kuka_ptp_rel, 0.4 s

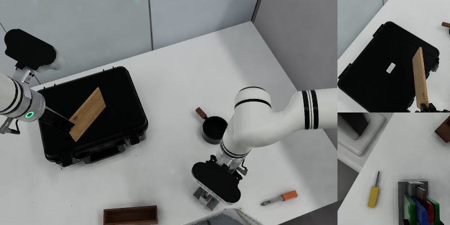R joints 41 83 -145 -93 -120 -69 123, 257 -189 94, 0 0 -100, 87 49 0, 40. L joints -66 -81 122 68 -77 -76 9, 441 115 256, 17 -22 -96, -79 -61 0, 5. Camera 90 12 841, 45 -17 -88, -35 -94 0

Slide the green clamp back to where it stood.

R: PTP_REL {A1 4.59, A2 4.59, A3 -1.72, A4 2.03, A5 -0.06, A6 -1.45, A7 -2.82}
R: GRIP(27.1)
L: GRIP(0.0)
